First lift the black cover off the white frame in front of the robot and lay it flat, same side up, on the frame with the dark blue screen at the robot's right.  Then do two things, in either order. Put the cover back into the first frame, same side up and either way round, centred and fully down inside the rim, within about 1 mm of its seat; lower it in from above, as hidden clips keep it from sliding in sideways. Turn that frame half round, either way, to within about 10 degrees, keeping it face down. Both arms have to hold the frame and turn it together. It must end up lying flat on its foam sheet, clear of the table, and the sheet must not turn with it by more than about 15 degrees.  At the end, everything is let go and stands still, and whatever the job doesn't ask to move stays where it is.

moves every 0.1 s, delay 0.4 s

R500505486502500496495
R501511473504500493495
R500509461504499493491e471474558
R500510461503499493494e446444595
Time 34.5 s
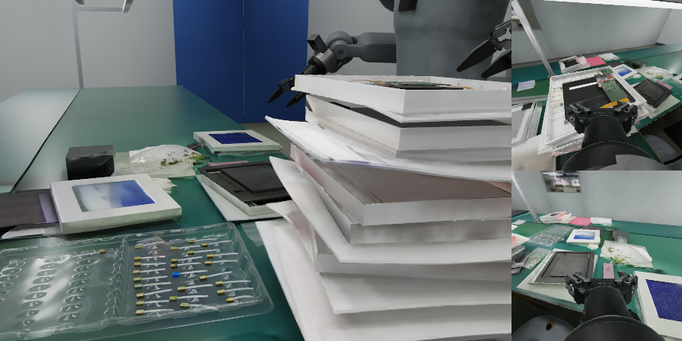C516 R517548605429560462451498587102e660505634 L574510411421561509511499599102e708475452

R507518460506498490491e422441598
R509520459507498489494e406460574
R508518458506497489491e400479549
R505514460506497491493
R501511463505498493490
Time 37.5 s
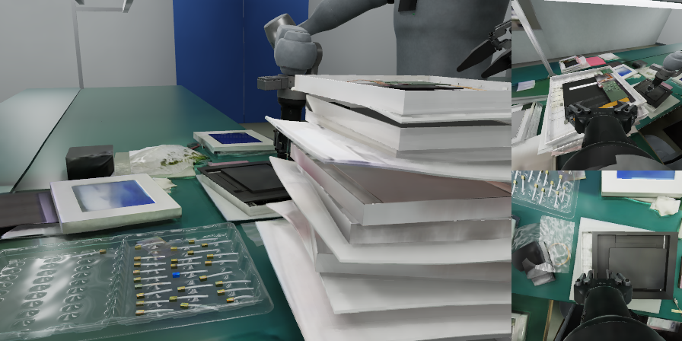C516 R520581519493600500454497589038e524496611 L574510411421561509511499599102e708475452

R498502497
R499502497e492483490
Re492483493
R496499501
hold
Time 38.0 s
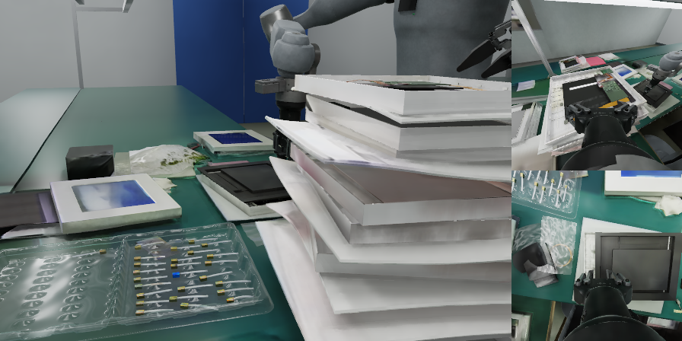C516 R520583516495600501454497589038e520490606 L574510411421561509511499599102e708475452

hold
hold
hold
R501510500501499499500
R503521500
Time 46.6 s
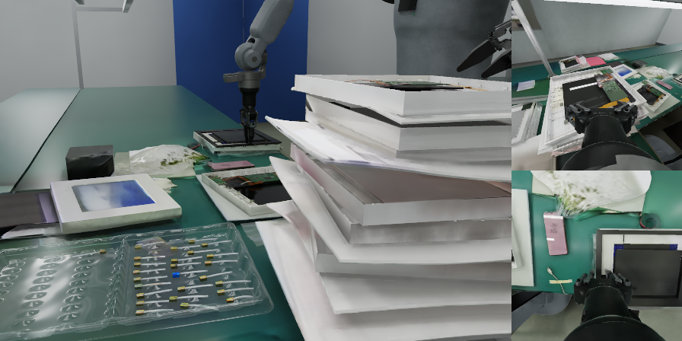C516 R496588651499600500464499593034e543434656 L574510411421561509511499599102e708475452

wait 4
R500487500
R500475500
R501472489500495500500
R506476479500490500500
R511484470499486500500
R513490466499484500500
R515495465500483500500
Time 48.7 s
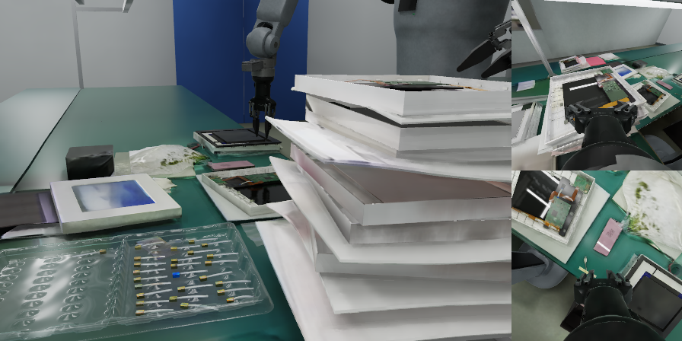C516 R508576620498600500418498557037e541420647 L574510411421561509511499599102e708475452

R515502465500482499500
R514503465500483500500
R515503465500483500500
R515503465500482500500e483499465
R515503465500482500500e483499461
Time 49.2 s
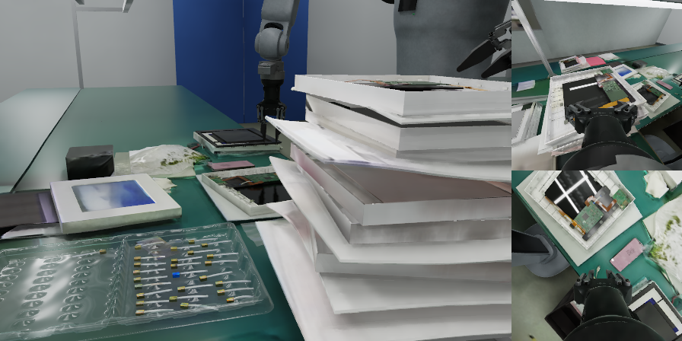C516 R515577603498600500404498529035e534420637 L574510411421561509511499599102e708475452

R514504466501482500500
R514505467501482500500
R514505467500482500500
R515505467500483500500
R509502479500490500500
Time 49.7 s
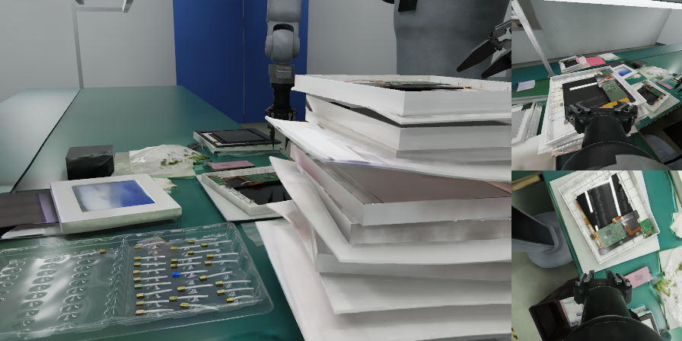C516 R521579588497600499400497502034e526420623 L574510411421561509511499599102e708475452

R508503482500491499500e495500473
R507504481501490500500e495501471
R508504480501489500500
R505502487500493500500
R503503491500495500500
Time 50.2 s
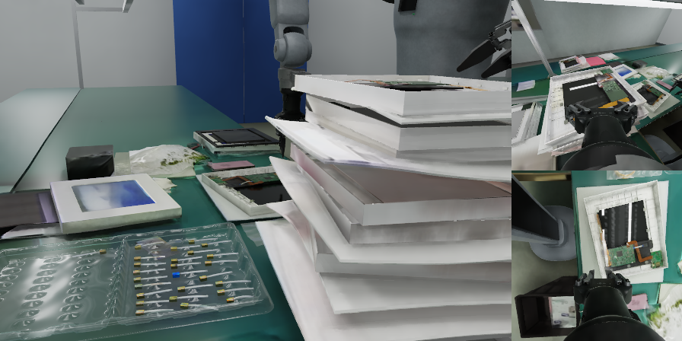C516 R527581572497600499404497473034e521422607 L574510411421561509511499599102e708475452

R503504490500495500500
R503504489500495500500
R503503492500496500500
R502502494500497501500e498506500
R502502494500497501500e498506502
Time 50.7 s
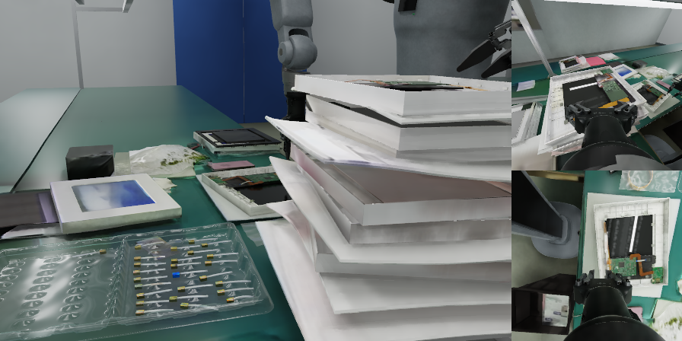C516 R530582566498600499408497462034e519423598 L574510411421561509511499599102e708475452

R503502493
R503502494500498500500
R501502495500497500500
R500501496
hold
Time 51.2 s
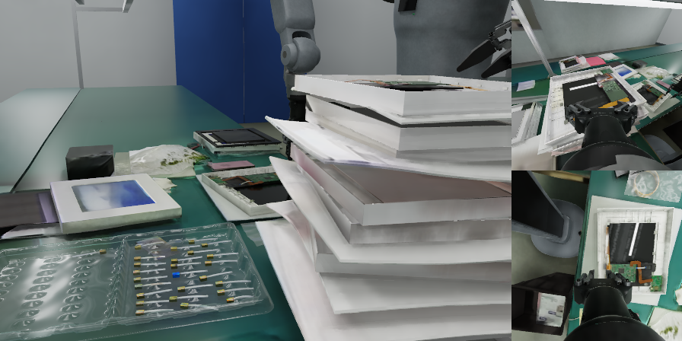C516 R531584562497600499411497455033e518426596 L574510411421561509511499599102e708475452

hold
hold
hold
hold
hold
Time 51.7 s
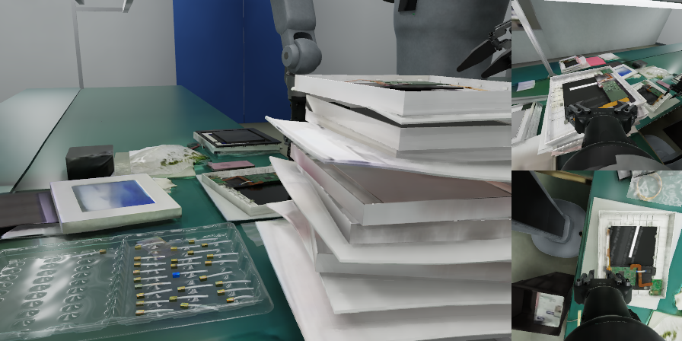C516 R532585561497600499412497453033e518427594 L574510411421561509511499599102e708474452

hold
L498495503496503500494
L495491506492506501494
L493488508491507501488e503477496
L494489509492507501488e503472496
L495490508491507501488
L494489508491507501488
L493488509491507501488e499489495
L493488509491508501488e499489495
L494490508491507500488
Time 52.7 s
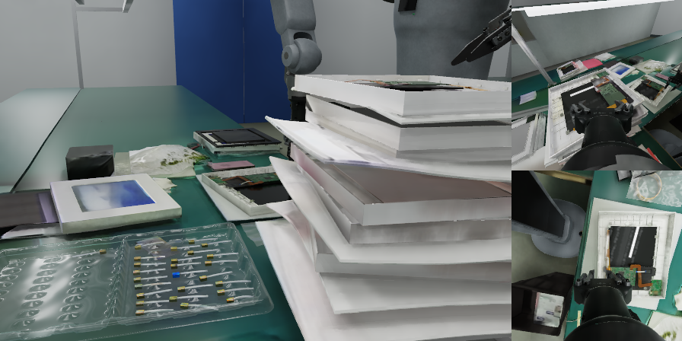C516 R532585560497600499412497453033e518427594 L572505413421561509520512597088e709467451

L494489508491507501488
L494488509491508501488
L494489508491507501488
L496494505495504501488
L499498503499502500488
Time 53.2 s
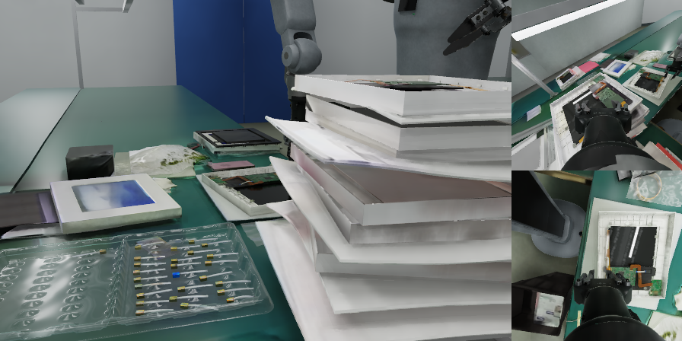C516 R532585560497600499412497453033e518427594 L569500417421561509531528591068e708464449

L500500501500501500488
L500500500500500500488
L500500500500500500488
L500500500500500500488
L500500500500500500491
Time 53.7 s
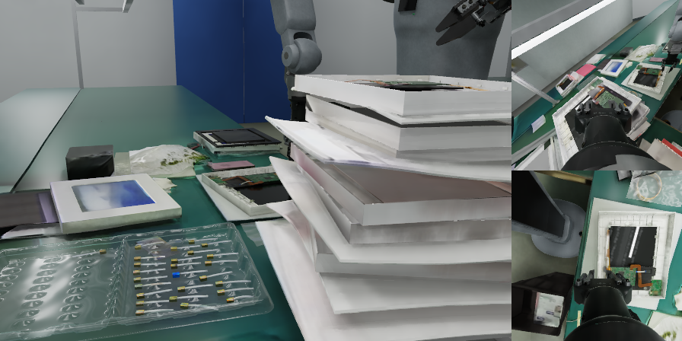C516 R532585560497600499412497453033e518427594 L567496419421561509538536585048e708464448

L500500500500500500495
hold
hold
hold
L496498503498503500500e498499495
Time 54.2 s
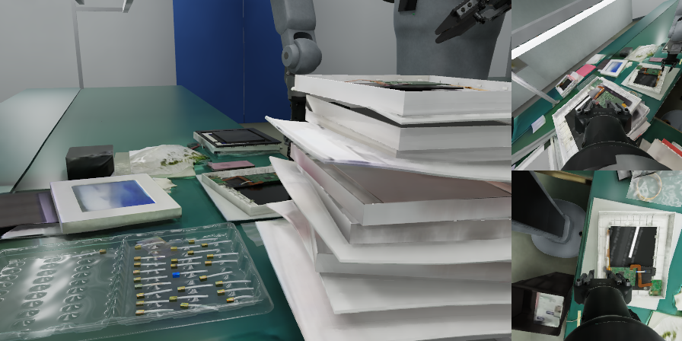C516 R532585560497600499412497453033e518427594 L567496419421561510538536585031e708464448

L486494514491511500500e491499483
L475489529482522500500e481498468
L467485544475533501500e470497455
L464483553468540501500e459496447
L466485556463543502500e449494444
L469486556460545503500e441493447
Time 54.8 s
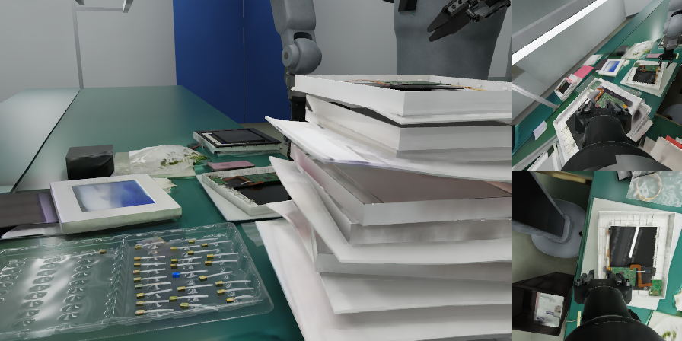C516 R532585560497600499412497453033e518427594 L563495422422562512547544577030e704463442

L473487550459543504500e435493452
L475485542459539506500e434492460
L477483534462534507500e437492469
L480482527468528507500e444493478
L483483519475520507500e457494486
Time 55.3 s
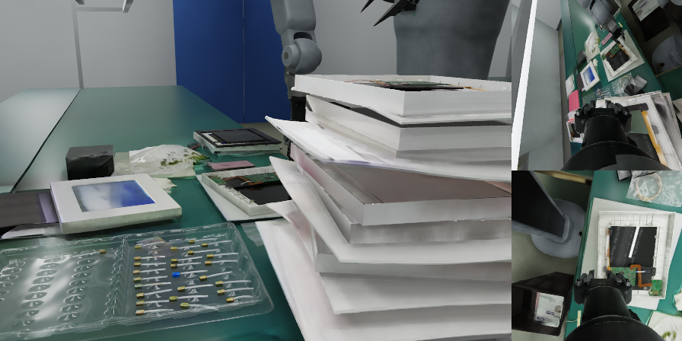C516 R532585560497600499412497453033e518427594 L548489445434571523573568501030e683461419

L489488511485511505500e475496493
L497496506494505502500e491498498
hold
hold
hold
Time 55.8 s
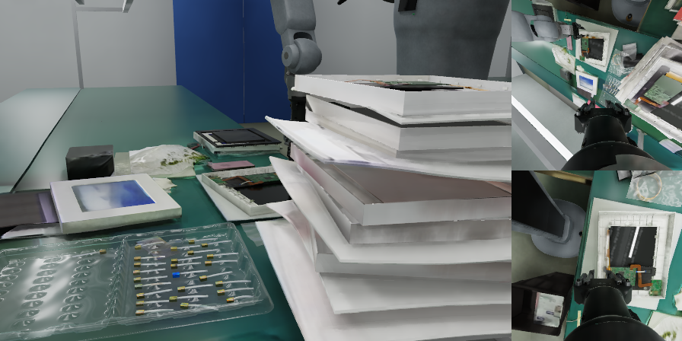C516 R532585560497600499412497453033e518427594 L536480461435575511543549424030e653457404

hold
L497500501e498500499
L487500503501501501500e491498498
L473500507503502503500e482496496
L460502508504503503500e473494495
L449506512504504503500e463493495
L439510515503505505500e454492496
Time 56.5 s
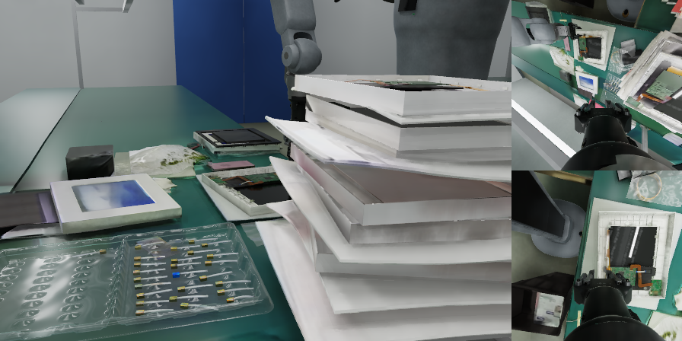C516 R532585560497600499412497453033e518427594 L535480461434575510541547421030e651457403

L433518519501507505500e449492499
L430529523499508504500e442491502
L429538528497510505500e438492507
L432549533495512505500e436493512
L438559538492515504500e433494518
